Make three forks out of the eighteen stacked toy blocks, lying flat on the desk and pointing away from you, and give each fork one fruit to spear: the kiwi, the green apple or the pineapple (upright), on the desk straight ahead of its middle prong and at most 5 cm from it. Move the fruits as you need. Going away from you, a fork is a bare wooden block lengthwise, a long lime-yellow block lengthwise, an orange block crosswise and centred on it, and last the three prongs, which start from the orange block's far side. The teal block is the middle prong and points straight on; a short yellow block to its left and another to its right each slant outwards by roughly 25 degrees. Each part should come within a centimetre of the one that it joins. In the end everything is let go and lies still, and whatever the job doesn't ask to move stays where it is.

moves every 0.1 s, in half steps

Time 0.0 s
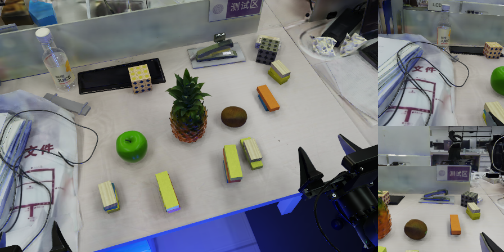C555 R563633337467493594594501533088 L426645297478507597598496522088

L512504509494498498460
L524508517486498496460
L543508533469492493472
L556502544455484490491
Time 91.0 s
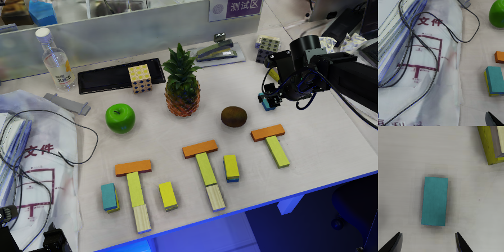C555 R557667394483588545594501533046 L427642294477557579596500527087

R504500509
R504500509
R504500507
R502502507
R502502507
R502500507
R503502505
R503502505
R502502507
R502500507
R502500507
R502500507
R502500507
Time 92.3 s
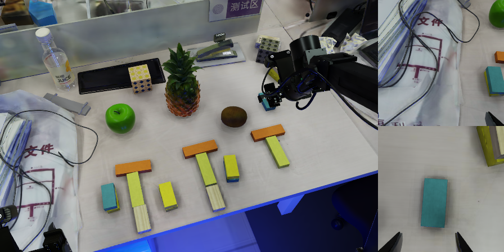C555 R557667394484587546594501533046 L427642294477557579596500527087

R502500507
R502500507
R501500504
hold
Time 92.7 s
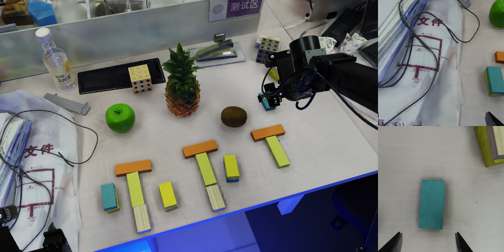C555 R557668395484587546595500532046 L427642294477557579596500527087

hold
R497514512500504500500
R492530523500506500500
R490550530500508500500
R488558536500508500500
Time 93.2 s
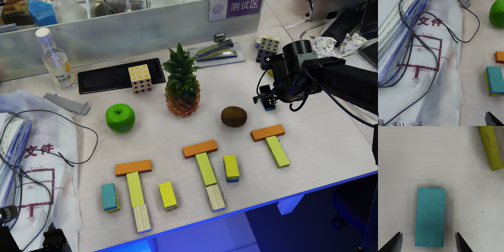C555 R556675398486588546596500529046 L427642294477557579596500527087

R492544531
R494528523
R496510514
R498502506
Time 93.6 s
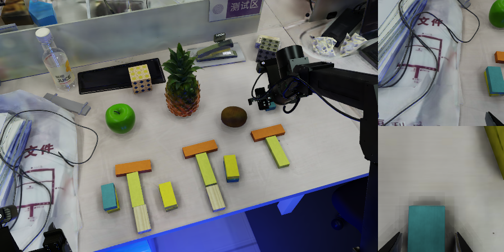C555 R555680402487587547596500527046 L427642294477557579596500527087

hold
hold
hold
R500498500502500499469
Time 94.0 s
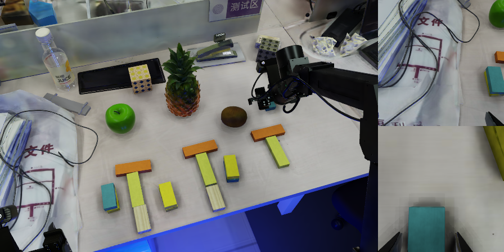C555 R555680402487587547596500527040 L427642294477557579596500527087

R500498500501500498469
R500498500500500500481
R499498498500500500487
R498498499500500500487
R500498500500500500487
R500480500
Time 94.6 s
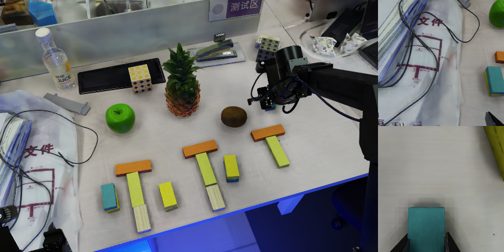C555 R555680402488587547596499527029 L427642294477557579596500527087

R500464500
R494430490
R488402482
R467406456
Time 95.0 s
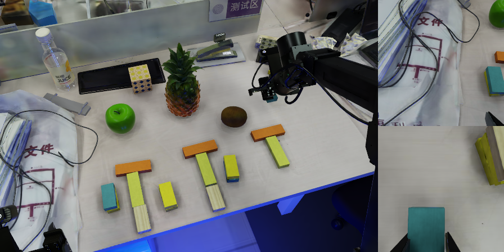C555 R553667400488587548596499527029 L427642294477557579596500527087

R450424432
R429464404
R420488391
R403500401
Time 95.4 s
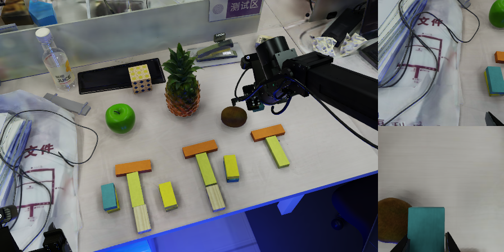C555 R538660383487587547596499529029 L427642294477557579596500527087

R392498418499502502490
R379500448
R378502469
R385516489
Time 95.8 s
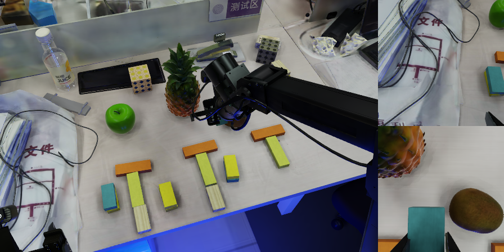C555 R513660374485587548595500530029 L427642294477557579596500527087

R400528493
R438550500
R468566502
R491570504
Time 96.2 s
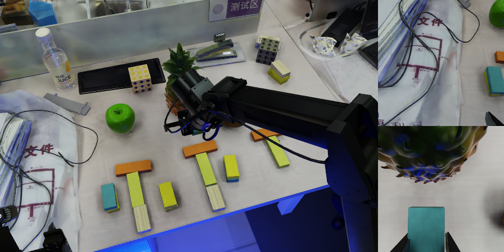C555 R502671373487588547596499529029 L427642294477557579596500527087

R499568502
R501546496
R502528492
R501510496
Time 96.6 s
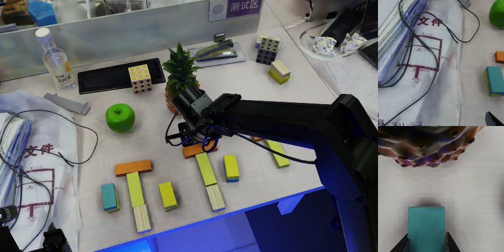C555 R502680371487588546596499528029 L427642294477557579596500527087

hold
R501496504
R503496503
R503496503
R503496503
R504496501
R503496503
R501496502
R501496502
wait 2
R502496501
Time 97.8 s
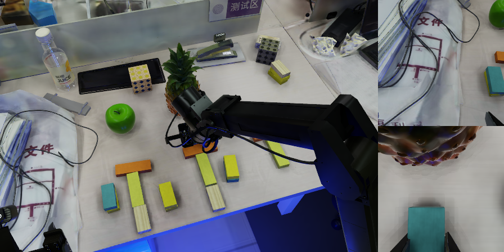C555 R502680371487587547596499528029 L427642294477557579596500528087

hold
hold
hold
R502498501500500500514
R500498500500500500508
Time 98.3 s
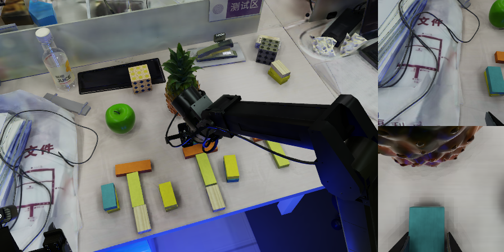C555 R502680371487587547596499528034 L427642294477557579596500528087

R500500500500500500505
hold
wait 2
R505484491
R505468483
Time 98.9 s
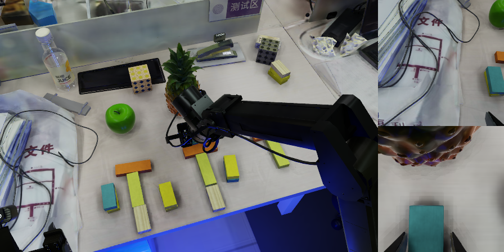C555 R502678371487587548596499528037 L427642294477557579596500528087

R501450451500500500509
R495442422498500499509
R479450386498498499506
R469460369
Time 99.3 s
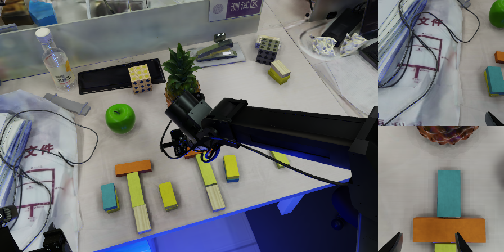C555 R499666355485586549596500529045 L427642294477557579596500528087

R465474364
R466478368497502497500
R474484385
R476486400
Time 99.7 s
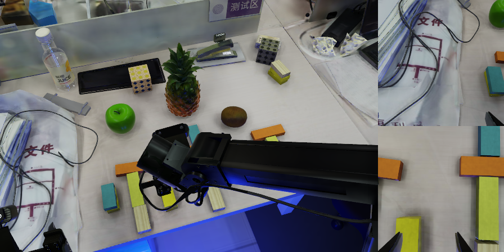C555 R491662331485587548595499531046 L427642294477557579596500528087

R479492426500502500500
R482502443
R490516475
R497526497
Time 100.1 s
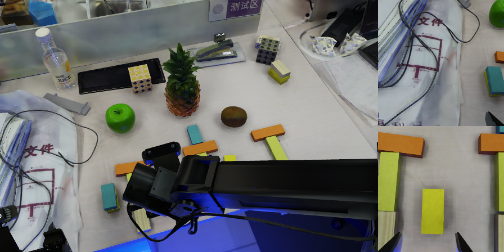C555 R487662322484586548595501531046 L427642294477557579596500528087

R500520506
R501512504
R501508502
R501508502
R503508503
